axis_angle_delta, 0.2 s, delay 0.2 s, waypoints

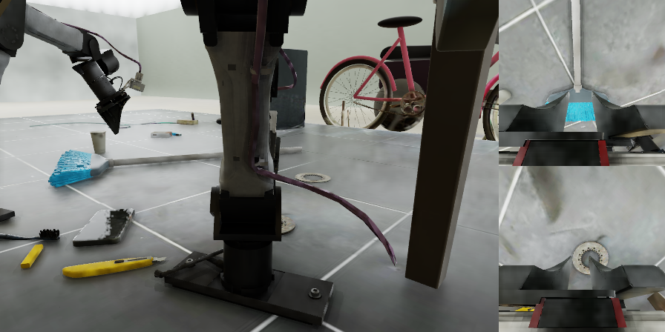R 219 -232 59, 53 15 -84, 27 -96 0, 36. L 437 317 127, 35 -37 -86, -70 -72 3, 47. Camera -363 -467 263, 89 38 -24, 39 -92 0

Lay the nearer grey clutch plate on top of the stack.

right position: 4.0 0.8 1.6; rotation: 0.25 -0.50 0.83 3.6; gripper: 4.1
left position: 0.1 -0.1 0.0; rotation: 0.43 0.23 0.87 0.5; gripper: 4.8
